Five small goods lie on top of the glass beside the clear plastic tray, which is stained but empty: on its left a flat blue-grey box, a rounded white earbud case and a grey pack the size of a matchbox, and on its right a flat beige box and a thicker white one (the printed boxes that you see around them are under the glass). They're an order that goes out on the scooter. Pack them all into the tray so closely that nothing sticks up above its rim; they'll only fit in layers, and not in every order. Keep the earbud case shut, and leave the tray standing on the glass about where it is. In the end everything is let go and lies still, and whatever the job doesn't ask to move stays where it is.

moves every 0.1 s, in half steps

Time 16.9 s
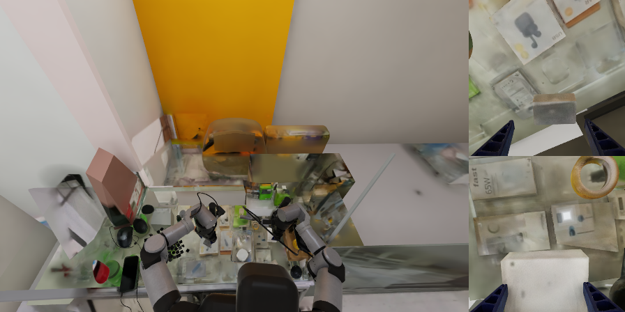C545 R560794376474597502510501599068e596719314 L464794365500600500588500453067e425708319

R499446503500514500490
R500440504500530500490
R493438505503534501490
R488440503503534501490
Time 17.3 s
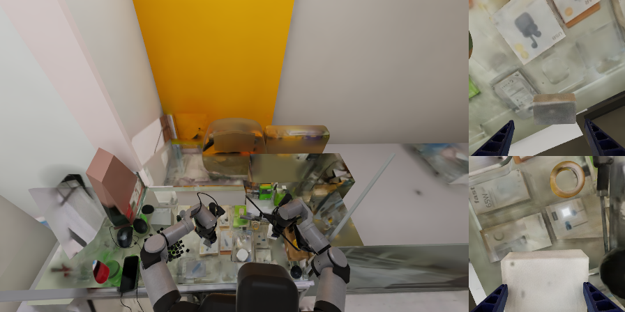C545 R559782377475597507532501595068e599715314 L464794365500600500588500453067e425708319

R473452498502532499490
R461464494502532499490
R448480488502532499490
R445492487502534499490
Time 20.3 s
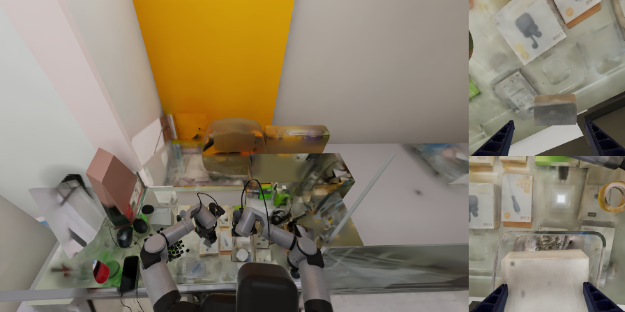C545 R516780368497597526599500512068e572714321 L464795365500600501588501453067e426709319

R501564502 L511522496497496499500
R502570499 L506526498
R503556497 L502522499
R503540497 L502516499
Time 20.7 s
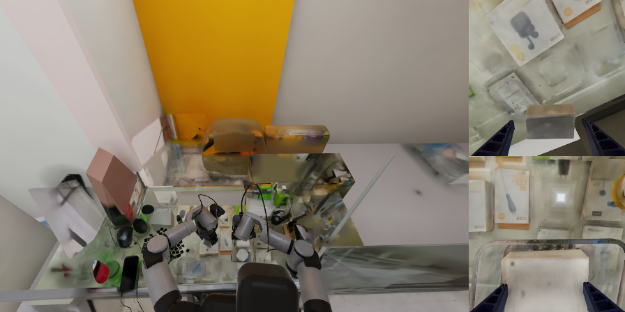C545 R516792368497597526599500511068e571719319 L465799364500600500589500455067e427711319

R499518498500500500514 L502508499500500500460
R501508497500500500511 L502504499500500500460
R500502500500500500507 L502502499500500500472
L502500499500500500483
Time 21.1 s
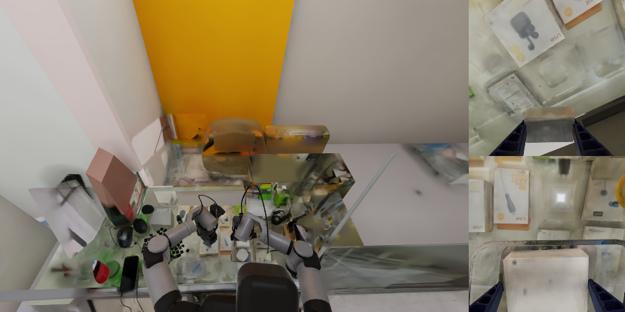C545 R516794368497597526599500511079e571719319 L465800364500600500589500455043e427711319

L502500499500500500483
L502500499500500500483
R499480498
R499460498
R506438498501512502508
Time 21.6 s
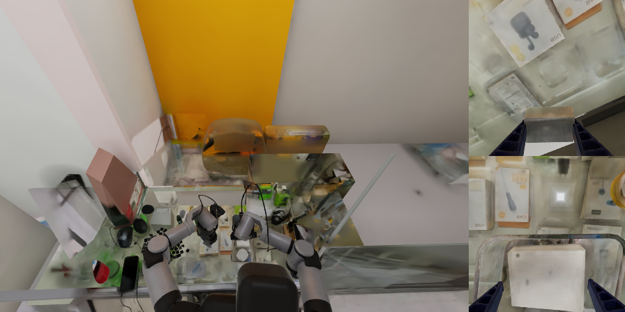C545 R516789367498597525600500509080e572718319 L465800364500600500589500455043e427711319

R514432492500522500508
R509452496500514500505
R522476480503520501500 L502480499
R547486462500534500500e549488500 L500460500
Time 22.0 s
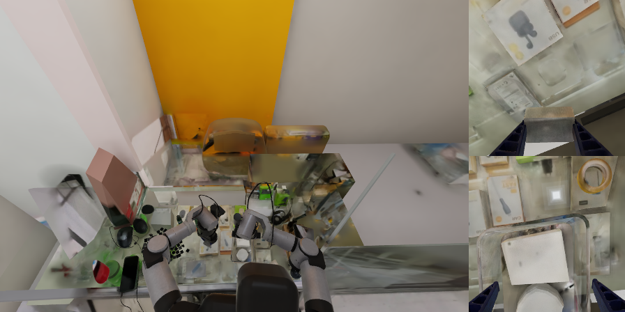C545 R521780363502597525600500491086e576715320 L465798364500600499589500455043e427710319

R546496460500532500500e549486498 L501438504502494499490
R541500468502526499500 L504430505502486499490
R536504466500522500500 L507424506502486499490
R522504478499512498500 L504454505500492500490
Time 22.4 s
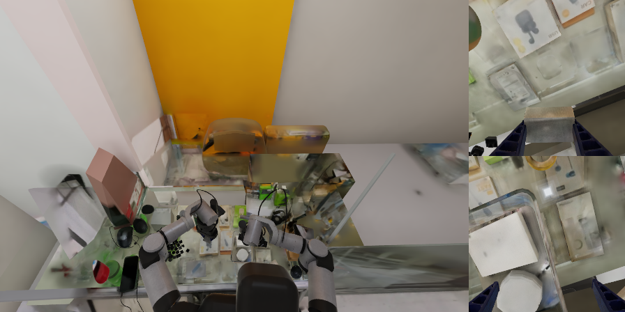C545 R529781356507597525596500473086e584714319 L466785364500600500592500462043e426704320

R520502481500514500500e522480500 L529476508500492500490
R532502472500522500500e532476498 L554482506500486500490
R540502471501524497500 L568476509502486499490
R535504469500524500500 L567486512500484500490
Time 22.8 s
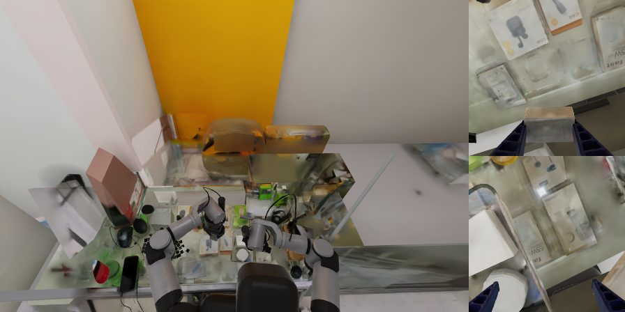C545 R535781351511597523590500457086e589711318 L478782365500600500596500471043e433704323

R537506468500524500500 L569494511500484500490
R537504468500524500500e532478494 L566500510500486500490
R522502480500514500500e522468500 L542500509501492502490
R526500483501512497500 L542500509501490502490
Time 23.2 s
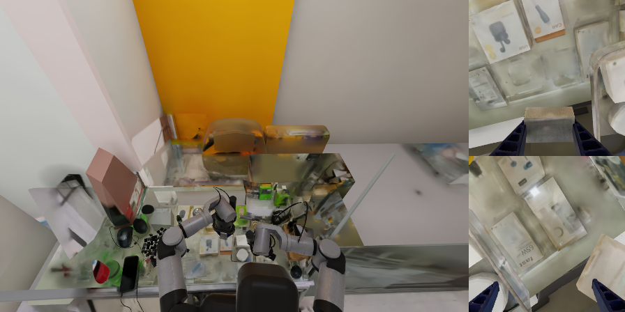C545 R541782345514597521583500444086e595708317 L490782367500600500598500479043e444705327

R530502473500520500500 L556500510500484500490
R537504468500524500500 L570500509500486500490
R524502480500516500500e517478495 L542500509500490500490
R522504480500514500500e516472498 L542498509500490500490
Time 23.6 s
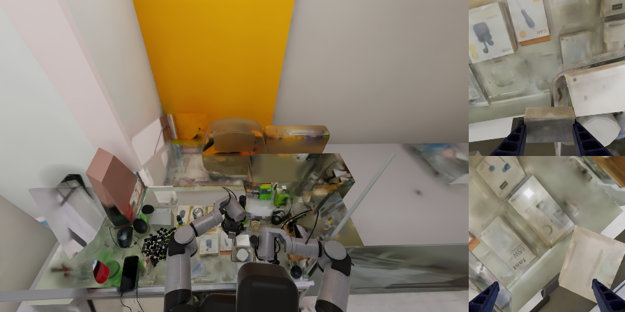C545 R547783340517597519574500433086e600707315 L502782368500600500599500488043e455705328

R532506477502520499500 L556500510500484500490
R535510469499522498500 L570500509500486500490
R523506478499514498500 L540500510501490502490
R522516480500518500500 L534498510502490499490
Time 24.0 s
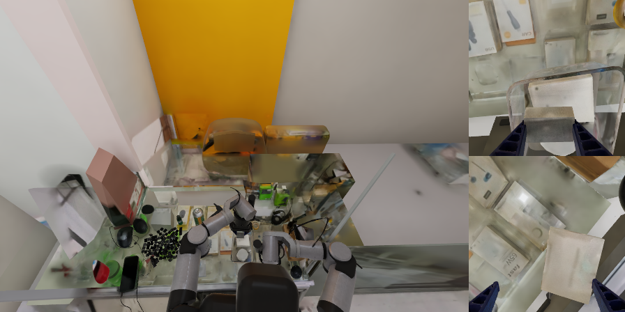C545 R553785335520597517564500423086e604706313 L513782369500600500600500496043e468706328

R525524477500524500500e518492491 L534500510502490499490
R526526474498520501500e516490491 L537500507500492500490
R518514486500512500500 L522498506500492500490
R513516490500510500500 L509498505
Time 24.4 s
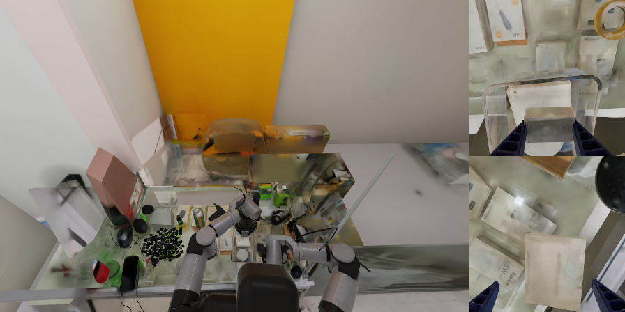C545 R557789332521597514554500416086e607705312 L519783370500600500600500501043e475705327

R510518492500508500500 L501498504
R510516492499506498500
R506512493
R504510494500504500500
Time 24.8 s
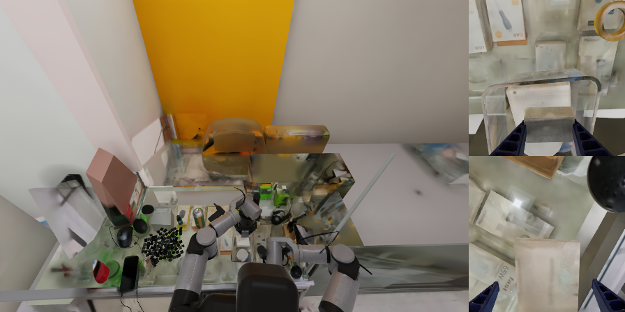C545 R558792330523597513550500414086e607707311 L519783370500600500600500502043e475705327

R505510496e502494499
R505510496500504500500e501492502
R506508498
R506506498500504500500
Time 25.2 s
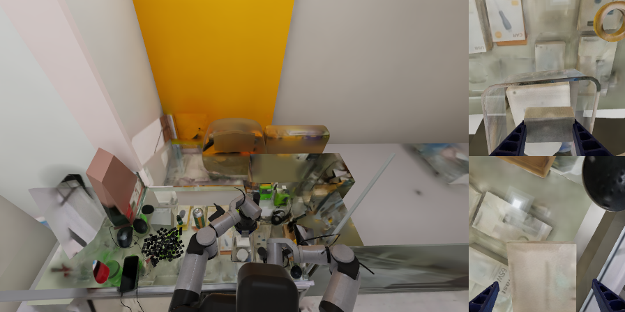C545 R559794329523597512548500412086e607706311 L519782370500600500600500502043e475705327

R504504499
hold
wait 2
R491512499500498500500 L500524500500508500490
R482522499500494500500 L502548499500514500490
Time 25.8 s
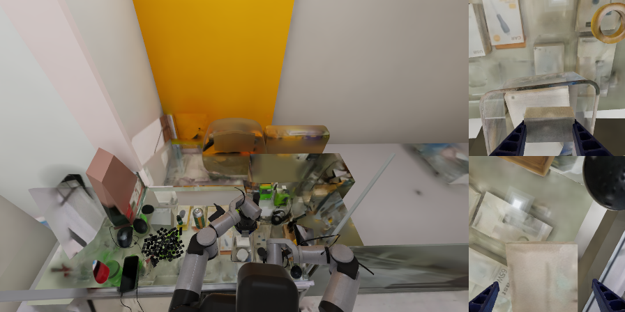C545 R558795329523597513548500412086e607707311 L520785371501600500600499498043e476706327

R486526497 L500552496498508501490
R497526499 L499540498
R502516499500500500463 L497522499501500502514
R499504498500500500463 L499510496501500502508
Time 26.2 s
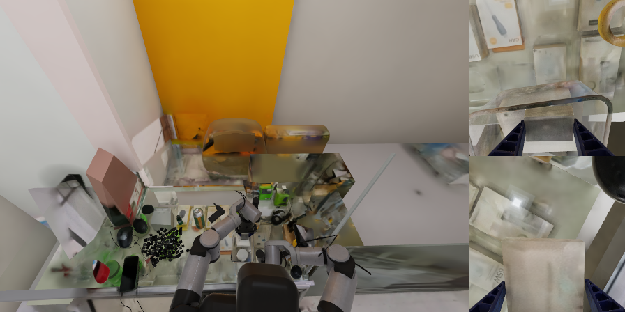C545 R557799329522597513549500413070e606710311 L520792371501600500600499496049e478710326

R497500499500500500476
R497500499500500500482
R498500501500500500482
R500500500500498500482
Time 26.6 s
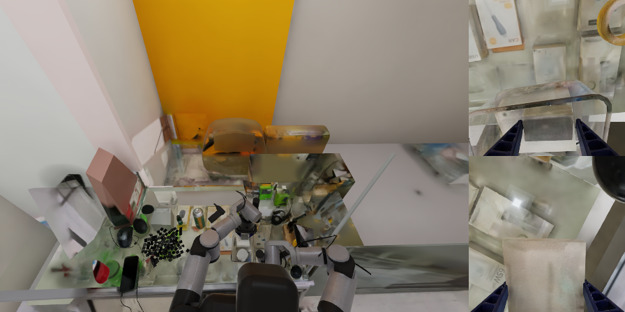C545 R557799329522597513549500413068e605710312 L520792370500600500600500496051e478710326

hold
L498482501
L498462501
L490444491501516497540
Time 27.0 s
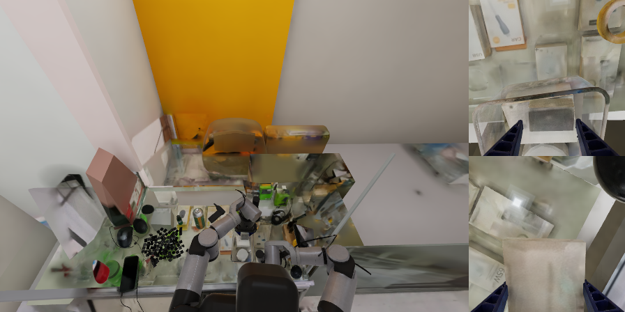C545 R557799329522597513550500413068e605710312 L519787370500600500600500494058e475708326

L480438482503530497540
L486462486503520497536
L475488475503522497517
L453496463503532497507
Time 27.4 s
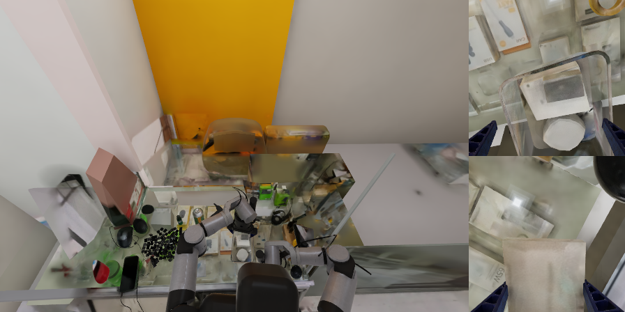C545 R557799329522597513550500413068e605710312 L513780367503600503597498476100e461705328

L465498473503524497500
L469502471502524495500
L455504464504532494500
L464504474503520497500
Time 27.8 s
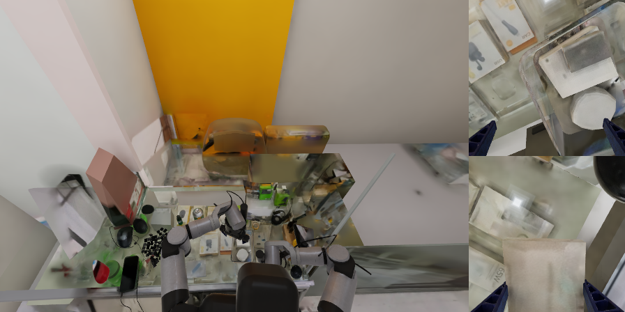C545 R557799329522597513550500413068e606710312 L504781361506600504591496459101e446705327

R500484500 L468502470503522497500
R500470500 L454502465505532496500
R498474505 L464504474503522497500
R497458503500510500490 L471502475501520497500
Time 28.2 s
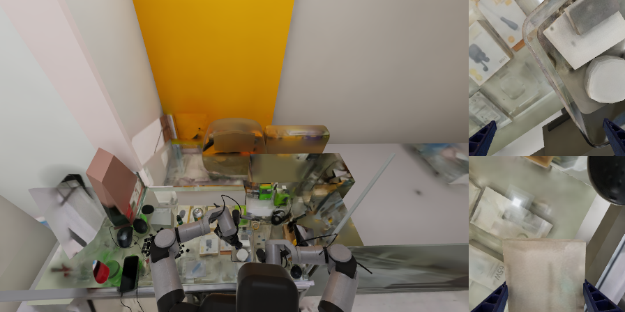C545 R558795328523597512549499413068e606707312 L496781355509599506582495444101e434705323

R498436501500518500490 L462502470503526497500
R495438509504516500490 L461504472503522497500
R476448516503518501490 L462504470503524497500
R457450522501522502490 L457502468505528496500
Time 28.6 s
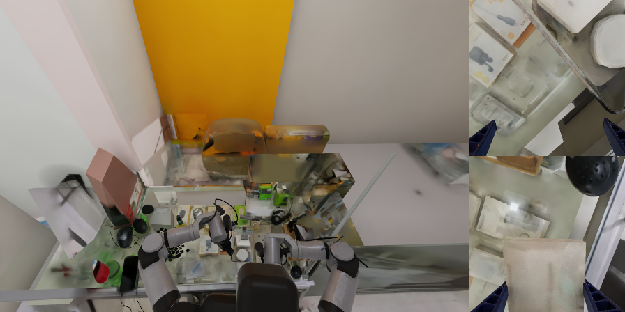C545 R555784329525597508536499407068e603702314 L487782349513599506571495429101e424704318

R456458524503520501490 L463502472503524497500e452504467
R450480526502520499490e448474525 L465502473503522497500e457504468
R439496531500522500490e434478529 L460504471503524497500
R442500532502520499490 L460504471503524497500
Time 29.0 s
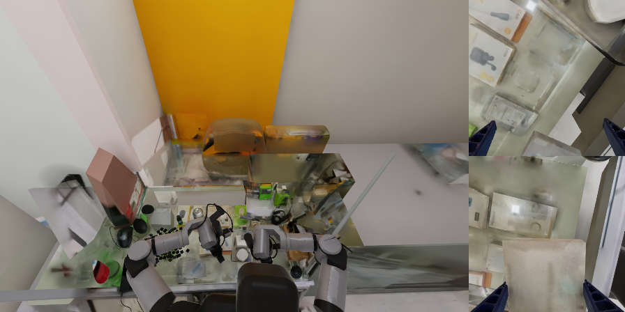C545 R544780334525597505521499402068e592699319 L479783344516599506557496418101e414703311

R441500530502522499490 L462502470503524497500
R436500530500522500490 L460502469503524497500
R441500530501520502490 L460504471503522497500
R441500530503522501490e433488510 L460506471503524497500
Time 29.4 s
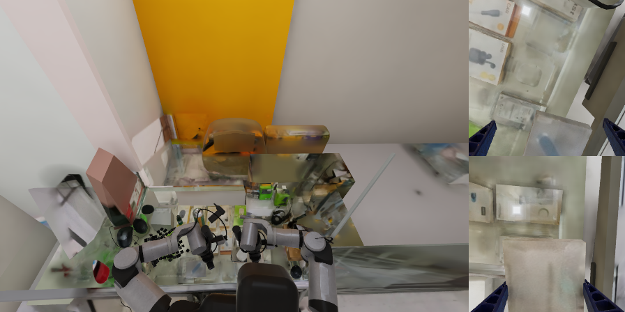C545 R532781340526597501506499400068e579700322 L471783338519598506541497409101e406699302

R435500530502524499490e423488507 L458508470503526497500
R442500532502522499490 L460508471503522497500
R455500522500518500490 L465518473503522497500
R466498518500514500490 L469524476503522497500
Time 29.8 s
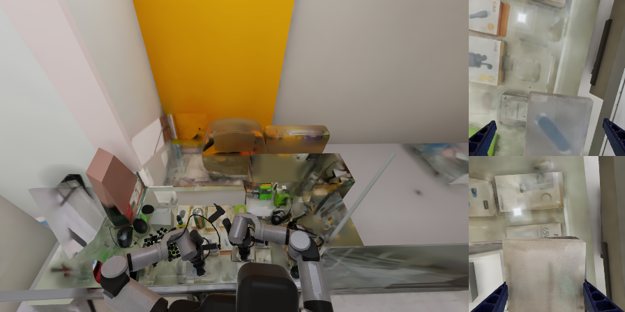C545 R521781345526596498492500400068e566699323 L463786333523597505524499403101e400695294

R469498514500510500490 L471526477501518497500
R478498511500508500490 L479518485501514497500
R489498504e487482499 L485516489499510498500
R496498501e496478500 L488516492
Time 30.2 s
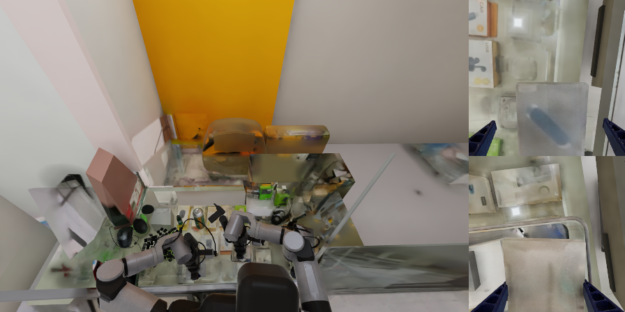C545 R517782346526597496488499401068e561699322 L459790330525597503514499401101e398694290

R501496504 L489516494500504500500
L491512495
L491510495502502499500
L492508497
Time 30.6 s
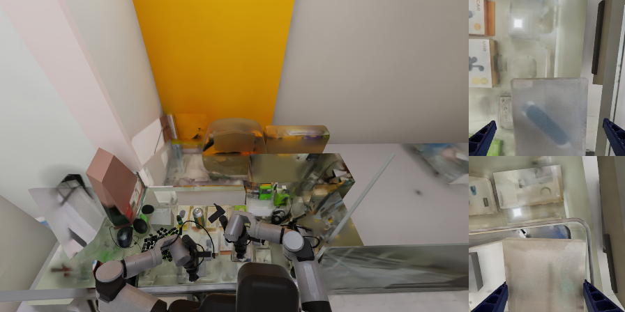C545 R518781346526596497488500401068e560697322 L457792329525597503512500401101e397694289

L493508494500504500500
L496508495
L495508498
Re498488501 L496506500
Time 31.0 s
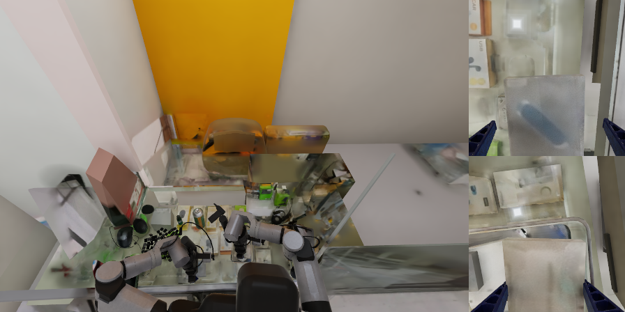C545 R517781346526597496488500401068e560697322 L457794328526597503510500401101e397694288

Re498488501 L496502501
R501500504
hold
hold
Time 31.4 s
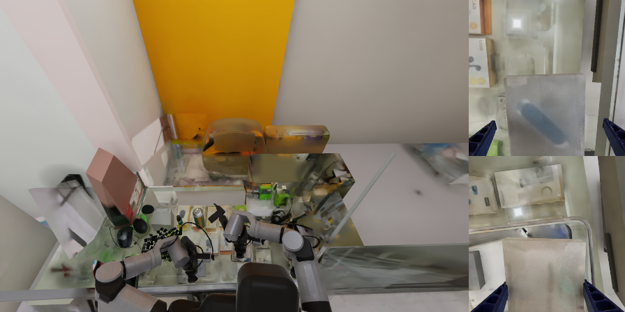C545 R517781347526596497488500401068e560696322 L456794328525597503510500401101e397694288

hold
hold
hold
hold
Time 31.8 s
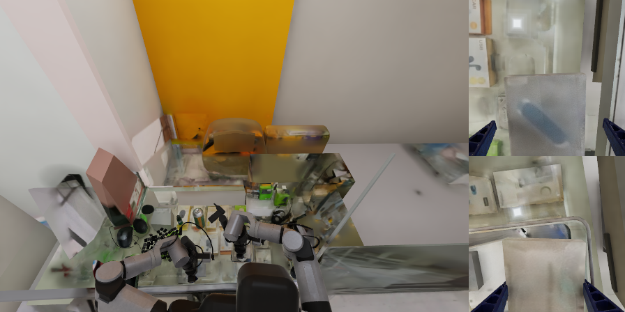C545 R517781346526596497488500401068e560697322 L456794328525597503510500401101e397694288

R499520498492496501490 L494508502
R499538496484494502490 L488514503
R501550497486498501490 L489524500500498500500
R502548499489500500490 L496528500500496500500
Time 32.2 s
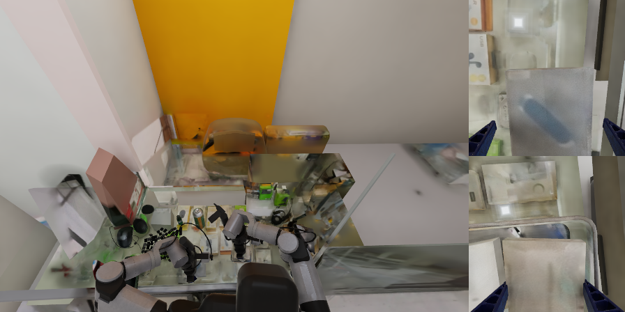C545 R517788346525596489492491401068e556701321 L454797329525597504511501401101e397695288

R503534501 L499524498
R502518506 L502518499
R501506504500500500514 L502510499500500500462
R502504499500500500506 L501504497500500500462
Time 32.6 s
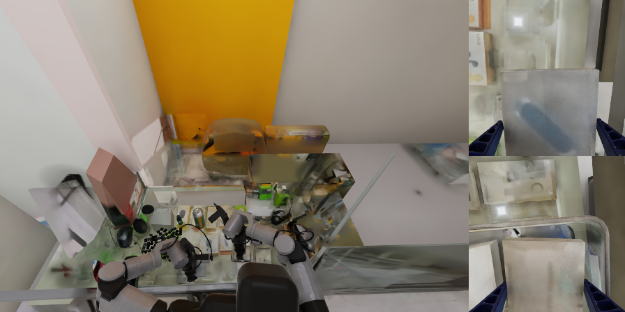C545 R517792347525596488492489401073e554704321 L454800328525597504512501401083e397697289

L502502499500500500475
L502502499500500500486
L501502497497500499489
L501502497497500499489
